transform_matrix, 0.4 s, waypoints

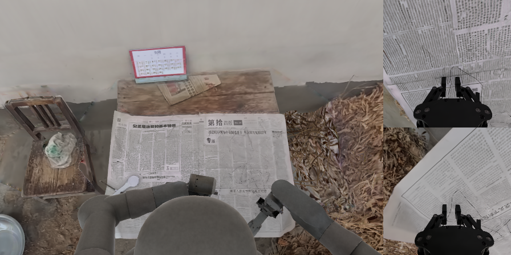R 277 -271 32, 0 0 -100, 64 77 0, 16. L 307 -16 23, 0 0 -100, 99 -15 0, 17. Camera 19 -3 1293, 44 2 -90, 3 -100 -1
right matrix: -0.768 0.641 -0.002 0.277 0.641 0.768 -0.004 -0.271 -0.001 -0.005 -1.000 0.032; gripper: 0.016
left matrix: 0.147 0.989 0.000 0.307 0.989 -0.147 0.004 -0.016 0.004 -0.001 -1.000 0.023; gripper: 0.017

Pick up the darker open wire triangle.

right matrix: -0.768 0.640 -0.002 0.278 0.640 0.768 -0.005 -0.271 -0.001 -0.005 -1.000 0.032; gripper: 0.015
left matrix: 0.147 0.989 -0.001 0.307 0.989 -0.147 0.001 -0.017 0.001 -0.001 -1.000 0.014; gripper: 0.015
